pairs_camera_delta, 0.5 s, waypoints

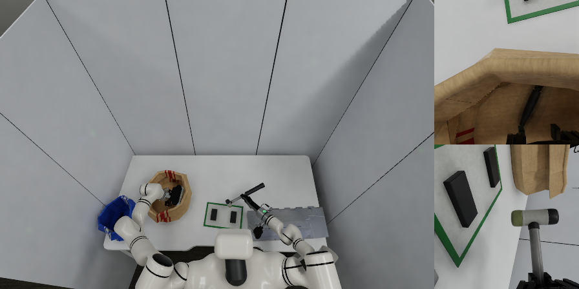R 140 284 1424, -58 -42 70, -31 -68 -67, 13. L -248 305 1460, 16 30 94, -21 94 -27, 38. Camera 1459, -3 -54 -84

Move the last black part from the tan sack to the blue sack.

R: rotation rx=-0.1 ry=+0.1 rz=+0.0 grip=-13 | L: position x=+22 y=+11 z=+33 rotation rx=-0.1 ry=-0.8 rz=-1.2 grip=-1
